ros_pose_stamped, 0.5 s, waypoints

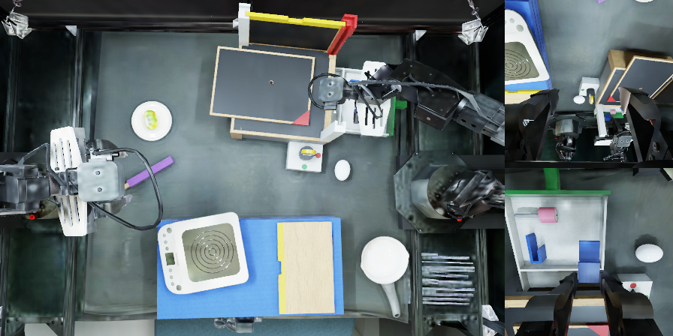R 179 -255 110, -2 1 -100, -100 9 2, 26. L 24 207 290, 13 -47 -88, 99 12 8, 63. Camera -4 5 848, 8 -2 -100, 0 -100 2
right_pose: {position: {x: 0.1794, y: -0.2554, z: 0.1099}, orientation: {x: 0.673, y: -0.740, z: -0.012, w: 0.004}}
right_gripper: {position: 0.0257}
left_pose: {position: {x: 0.0244, y: 0.2069, z: 0.2902}, orientation: {x: 0.652, y: 0.716, z: -0.134, w: 0.211}}
left_gripper: {position: 0.0629}

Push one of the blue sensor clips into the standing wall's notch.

right_pose: {position: {x: 0.1724, y: -0.2393, z: 0.1718}, orientation: {x: 0.667, y: -0.741, z: -0.060, w: 0.032}}
right_gripper: {position: 0.0000}
left_pose: {position: {x: 0.0192, y: 0.1880, z: 0.2911}, orientation: {x: 0.667, y: 0.695, z: -0.057, w: 0.263}}
left_gripper: {position: 0.0627}
